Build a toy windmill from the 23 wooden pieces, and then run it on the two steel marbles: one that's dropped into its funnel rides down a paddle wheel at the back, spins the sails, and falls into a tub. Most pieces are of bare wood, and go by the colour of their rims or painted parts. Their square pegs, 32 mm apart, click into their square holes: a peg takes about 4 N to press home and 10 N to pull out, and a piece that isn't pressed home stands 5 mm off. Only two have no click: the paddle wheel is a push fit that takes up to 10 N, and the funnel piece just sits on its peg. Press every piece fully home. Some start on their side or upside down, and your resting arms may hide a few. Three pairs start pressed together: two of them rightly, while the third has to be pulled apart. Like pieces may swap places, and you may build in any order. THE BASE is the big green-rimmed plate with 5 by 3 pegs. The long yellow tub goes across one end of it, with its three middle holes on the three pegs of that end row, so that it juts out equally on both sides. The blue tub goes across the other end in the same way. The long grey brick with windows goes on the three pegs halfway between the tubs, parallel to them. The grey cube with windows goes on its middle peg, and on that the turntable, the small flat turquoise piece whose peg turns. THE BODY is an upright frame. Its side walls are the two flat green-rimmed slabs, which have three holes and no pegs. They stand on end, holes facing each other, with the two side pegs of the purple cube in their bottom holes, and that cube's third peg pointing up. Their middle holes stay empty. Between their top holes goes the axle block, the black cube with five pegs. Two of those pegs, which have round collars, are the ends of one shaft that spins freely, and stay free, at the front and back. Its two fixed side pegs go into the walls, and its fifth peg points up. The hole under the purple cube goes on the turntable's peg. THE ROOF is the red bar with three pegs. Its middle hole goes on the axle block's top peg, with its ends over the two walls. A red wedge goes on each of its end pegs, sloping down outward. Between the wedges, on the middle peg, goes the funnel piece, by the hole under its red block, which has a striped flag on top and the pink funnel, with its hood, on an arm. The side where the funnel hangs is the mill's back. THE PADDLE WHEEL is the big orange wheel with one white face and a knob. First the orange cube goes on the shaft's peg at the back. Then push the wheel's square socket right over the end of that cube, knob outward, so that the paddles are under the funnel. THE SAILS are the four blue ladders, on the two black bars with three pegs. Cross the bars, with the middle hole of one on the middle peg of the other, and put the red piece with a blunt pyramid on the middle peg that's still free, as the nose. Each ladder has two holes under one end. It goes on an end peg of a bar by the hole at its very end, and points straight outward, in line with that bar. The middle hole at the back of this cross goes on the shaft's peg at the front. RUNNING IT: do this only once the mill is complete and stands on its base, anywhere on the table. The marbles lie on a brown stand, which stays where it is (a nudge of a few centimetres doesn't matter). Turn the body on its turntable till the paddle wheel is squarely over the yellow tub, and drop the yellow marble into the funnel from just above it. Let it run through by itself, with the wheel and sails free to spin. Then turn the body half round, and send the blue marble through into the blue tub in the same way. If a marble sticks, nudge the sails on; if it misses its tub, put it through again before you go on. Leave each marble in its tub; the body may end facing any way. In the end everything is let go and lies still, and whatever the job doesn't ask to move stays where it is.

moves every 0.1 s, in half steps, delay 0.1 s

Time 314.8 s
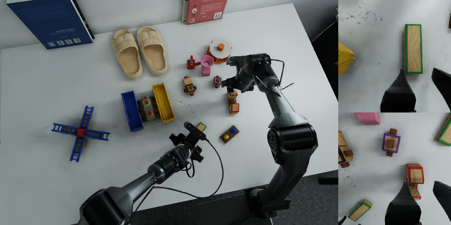C573 R566716336499600501600501505047 L522730287530588537577500436051

L502504513
L500498511503500497466
L499496510503500497466
L499496510503500497481
